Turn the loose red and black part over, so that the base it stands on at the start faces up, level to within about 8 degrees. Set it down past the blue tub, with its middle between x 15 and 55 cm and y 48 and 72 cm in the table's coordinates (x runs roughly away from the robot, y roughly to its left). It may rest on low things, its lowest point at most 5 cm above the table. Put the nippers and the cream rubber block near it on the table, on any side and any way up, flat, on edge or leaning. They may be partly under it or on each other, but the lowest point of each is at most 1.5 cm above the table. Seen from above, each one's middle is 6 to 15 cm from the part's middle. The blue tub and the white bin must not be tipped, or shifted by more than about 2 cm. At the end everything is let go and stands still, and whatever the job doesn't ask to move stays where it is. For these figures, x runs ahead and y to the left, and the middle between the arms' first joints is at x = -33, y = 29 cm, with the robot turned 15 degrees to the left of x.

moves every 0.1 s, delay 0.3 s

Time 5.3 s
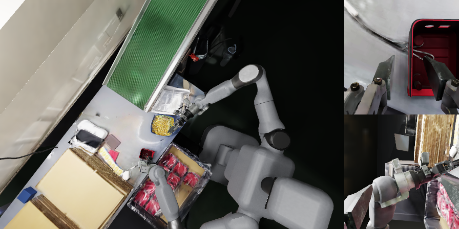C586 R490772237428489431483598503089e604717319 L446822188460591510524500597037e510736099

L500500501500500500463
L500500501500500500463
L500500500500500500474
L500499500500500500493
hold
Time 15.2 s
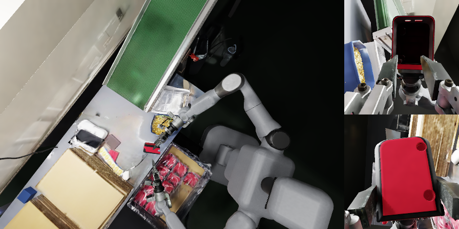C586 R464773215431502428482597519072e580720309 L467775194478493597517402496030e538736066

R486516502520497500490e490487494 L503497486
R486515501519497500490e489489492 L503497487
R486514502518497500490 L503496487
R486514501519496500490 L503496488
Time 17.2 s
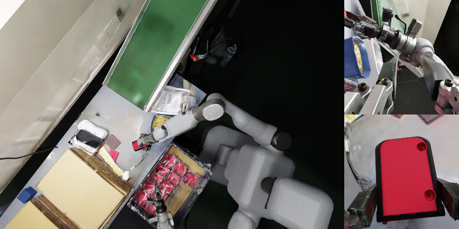C586 R440810216446579472465509593072e548702276 L471765171479493597517402496030e550722057

R496516499501501500490 L501500496
R496512501502501500490 L501500497
R497511500 L501501497
R497509502e500513500 L501501497
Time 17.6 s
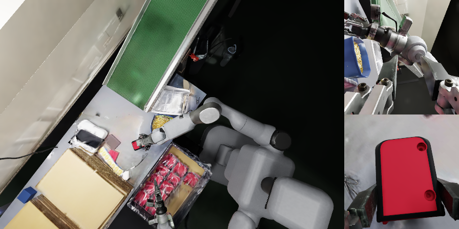C586 R437818217446581477465503593072e546708272 L471765169478493597517402496030e551721056

R498509503501500500490e501513502 L501501497
R498508502501500500490 L501501497
R498507503 L501501498
R499507501 L501501498
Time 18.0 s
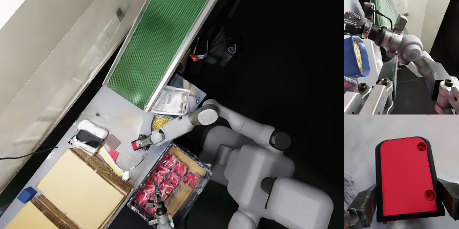C586 R436821217446582478464502593072e545711270 L471764168479493597517402496030e551721056

R500506501
R500503502
hold
hold
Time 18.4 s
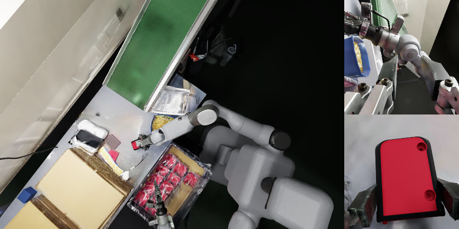C586 R435823217446582479464501593072e545714270 L471764168478493597517402496030e552720056

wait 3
R500501501501500500517
R500501501501500500517
R500501500500500500515
R500501500500500500507
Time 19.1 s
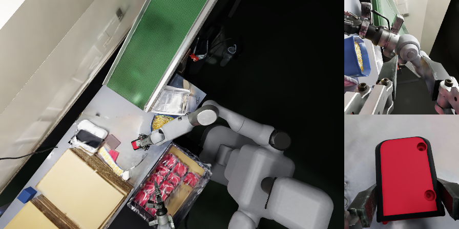C586 R435823217446582479464501593072e545714270 L471765167478493597517402497030e552720056

hold
hold
hold
hold
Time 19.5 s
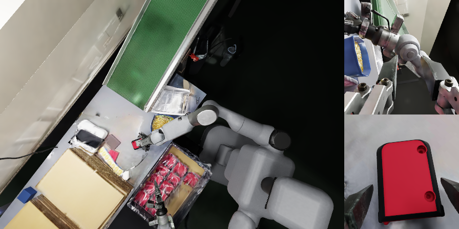C586 R435823217446582479464500593087e545713271 L471765167478493597517402497030e552720056

R511481505500498499500
R522461510501496498500
R526450522501494499500
R526451527501493499500
R529459534502492497500
R528461538502491498500
R528463540502491498500
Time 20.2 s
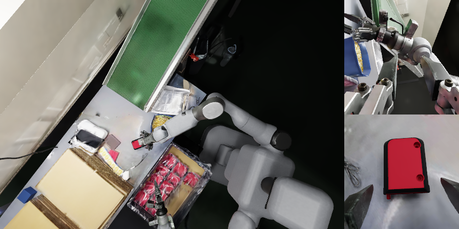C586 R445809223451584476456501590087e552700280 L471765167478493597517402497030e552720056

R529464541502492497500
R524469535502493498500e525463509
R520475532502494499500e520466503
R521480530503494498500
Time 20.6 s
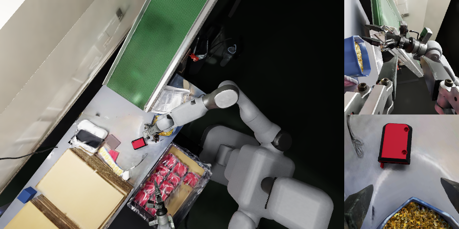C586 R457795237458586471444501583087e562687290 L471765167478493597517402497030e552720056

R512487521501497499500
R512490520501497499500
R519491524501494499500e513481500
R522488531502494499500e517478500
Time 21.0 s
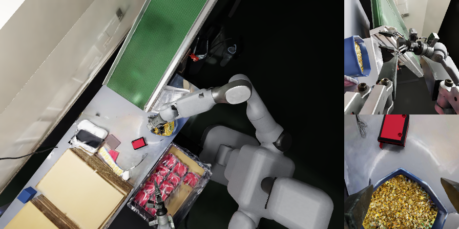C586 R464787248462588470438500578087e570677292 L471765167478493597517402497030e552720056

R514492524503497499500
R514496521501496499500
R520498524501493498500
R523499533502494498500
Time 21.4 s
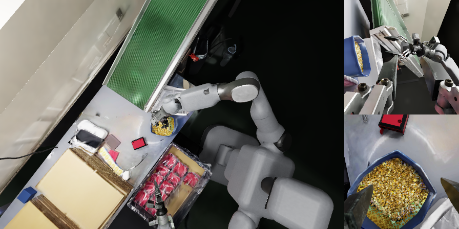C586 R471784257466589469432500573087e575672294 L471765167478493597517402497030e552720056

R512497522501497500500
R513500521501497499500
R519503524502494498500e510497505
R522504532502494499500
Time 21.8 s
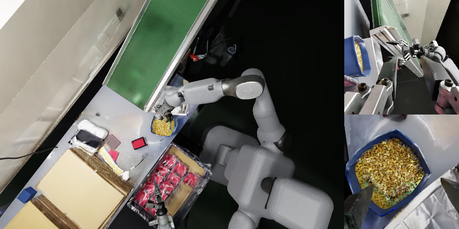C586 R478784264471590468426500567087e579670296 L471765167478493597517402497030e552720056

R513502521501497500500
R514502521501497499500
R519502523502494498500
R522504532502494498500
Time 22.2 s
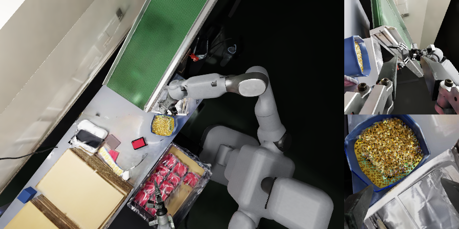C586 R486786275475592468421500561087e582670298 L471765167478493597517402497030e552720056

R513502520501497500500
R514502521501497500500
R519503524502494499500
R523505531502494499500
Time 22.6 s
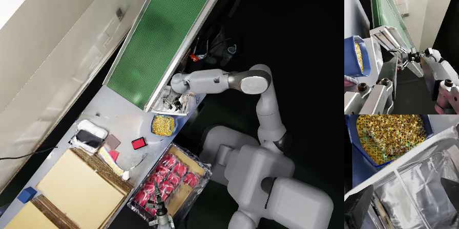C586 R493788283480593469416500554087e586670300 L471765167478493597517402497030e552720056

R513502520501496500500
R514502520501496499500
R518503524502494499500
R523505531503494499500e515506511
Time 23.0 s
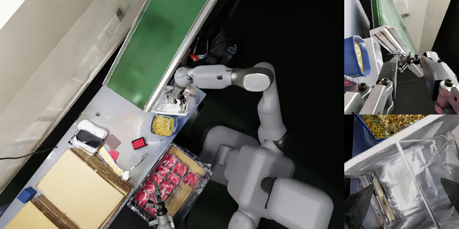C586 R500790292484594469412500547087e589671303 L471765167478493597517402497030e552720056

R514502520501497500500e512505509
R512501517500497500500
R518504523502494500500
R523507531503494499500
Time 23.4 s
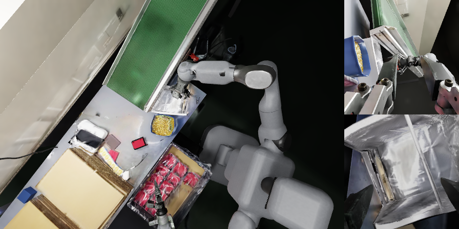C586 R507791302488595471408500539087e592672305 L471765167478493597517402497030e552720056

R515503519501497499500
R512506519501496500500
R515511524502494500500
R521516531502494499500
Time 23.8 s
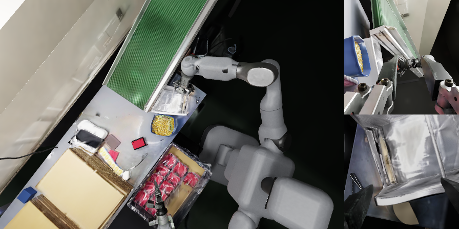C586 R514793309491596472405500532087e595674307 L471765167478493597517402497030e552720056

R513510519501496499500
R509514517502497499500
R508521520502494499500
R510525523502494499500e495519506
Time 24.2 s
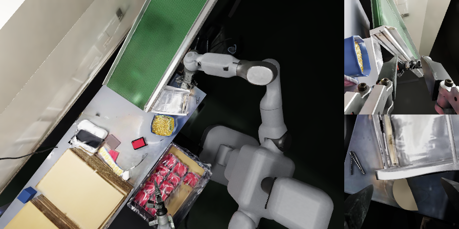C586 R520797319494596474403500523087e595677309 L471765167478493597517402497030e552720056

R507518517502497499500e498514505
R502515510501498501500
R499515509501497501500
R501515508
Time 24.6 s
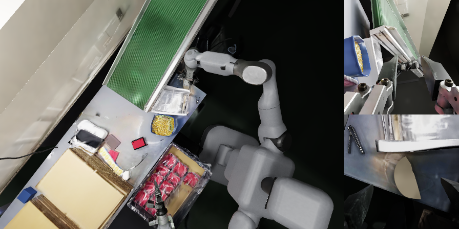C586 R523805327498597477401501516087e594682310 L471765167478493597517402497030e552720056

R500512507500498500500
R499509505
R498508505501498500500
R498507504
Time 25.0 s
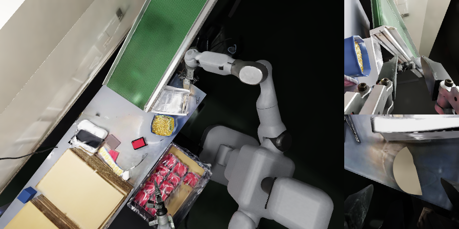C586 R524810330498597478401501512087e592685311 L471765167478493597517402497030e552720056

R498506502
R499505503
R499505503500499500500
R498504502
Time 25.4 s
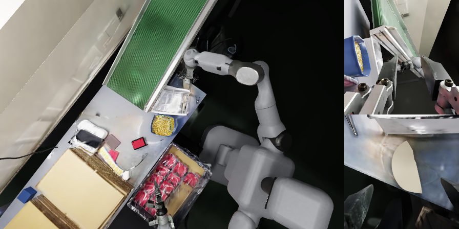C586 R524814332499598479401501510087e590688311 L471765167478493597517402497030e552720056

R498502500e503505503
Re505503503
R498500499
hold
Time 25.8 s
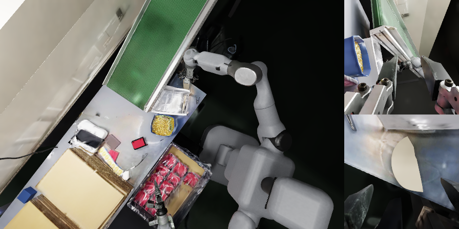C586 R524815333499598479400501509087e589689311 L471765167478493597517402497030e552720056

hold
hold
hold
R501511497500501501482
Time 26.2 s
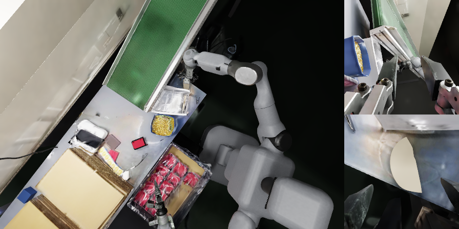C586 R524815333499598479400501509087e590690312 L471765167478493597517402497030e552720056

R501521495500502500482
R503524493500502499486
R501514495500501500495
R499510495500501500500
R499511496
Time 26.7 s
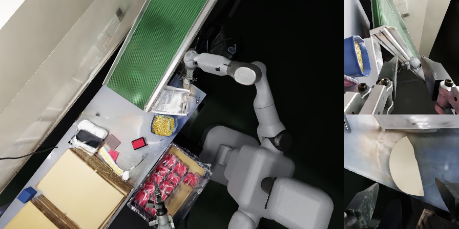C586 R524821332498598479401501512071e589692312 L471765167478493597517402497030e552720056

R500512495500501500500
R499509496
R499508496
R498507497500501500500
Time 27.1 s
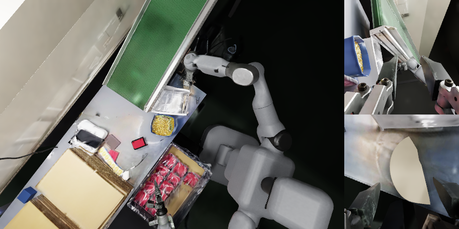C586 R524825331498598479401501513070e588694312 L471765167478493597517402497030e552720056

R498507497
R498506497
R498506497e501505502
R498503498e502504502
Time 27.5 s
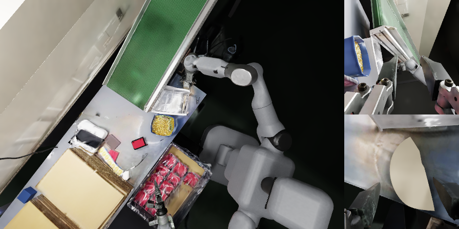C586 R525828330498598479401501515070e588696312 L471765167478493597517402497030e552720056

hold
hold
hold
hold
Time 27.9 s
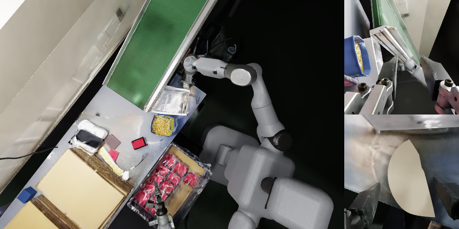C586 R524830329498598479401501514070e588697312 L471765167478493597517402497030e552720056

R500500500500501500460
R500500500500501500460
R500500500500500500460
R502501500500500500460
R502501500500500500460
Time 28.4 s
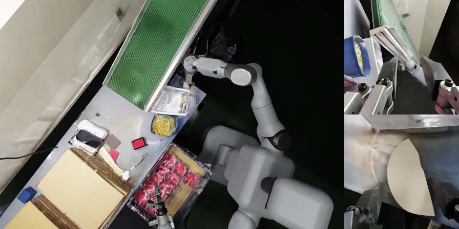C586 R524830329497598480401500515055e588697312 L471765167478493597517402497030e552720056

R502501500500500500460
hold
hold
hold
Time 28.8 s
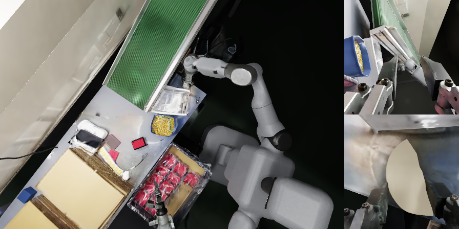C586 R524829329497598479401500515047e589695313 L471765167478493597517402497030e552720056

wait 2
R502477504
R503454509499501500490
R495437514
R493436514500502502490
R490437504500503502490
R486438495500504503490
R481446477499505503490
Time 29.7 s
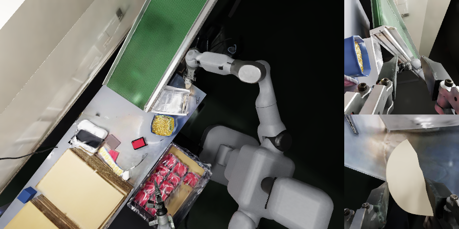C586 R527811333499598478401502516047e595688313 L471765167478493597517402497030e552720056

R477454464498506502490
R478468460498504501490
R478476463499503502490
R481482465499503502490
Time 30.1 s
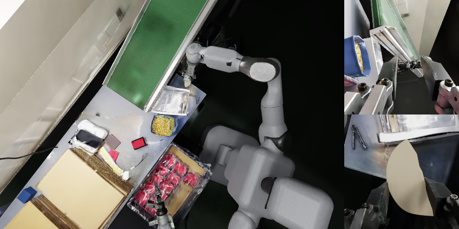C586 R522791326496597477403502525047e600679311 L471765167478493597517402497030e552720056

R485487476
R484490475500502502490
R482492470500504502490
R480491463499504502490
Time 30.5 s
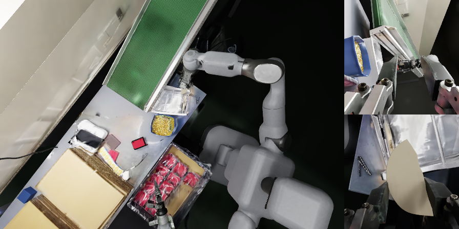C586 R517785314494597476404502529047e600673309 L471765167478493597517402497030e552720056

R484492474
R485495475499502501490
R482497470499504501490
R480499462499504502490
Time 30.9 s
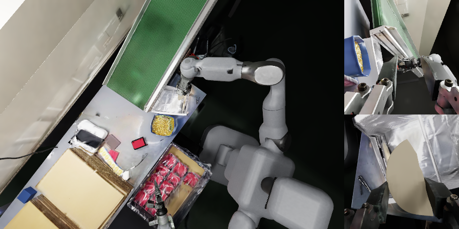C586 R512784304492597476406501535047e599671307 L471765167478493597517402497030e552720056

R486499473e494501498
R487499473499502501490
R483499469499504501490
R482500462499504501490
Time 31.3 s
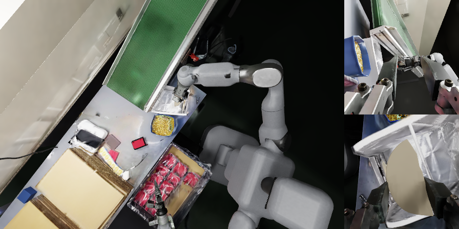C586 R507784292490596476409500541047e595670305 L471765167478493597517402497030e552720056

R487499473
R487499473499502501490
R483499469499504501490
R482500462499503501490
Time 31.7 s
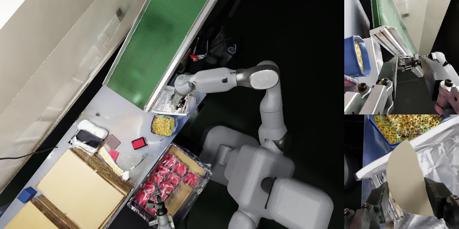C586 R502784281488596475411501546047e592670304 L471765167478493597517402497030e552720056

R487500473
R487500473499502501490
R483499469499505502490
R482500461499504502490
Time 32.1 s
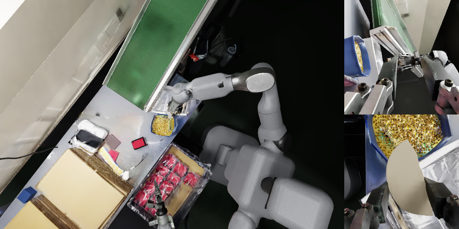C586 R497785271486596475414501551047e587670301 L471765167478493597517402497030e552720056

R488499472e485492485
R488499472499502501490e483490482
R484500472500504501490
R482500465499504501490
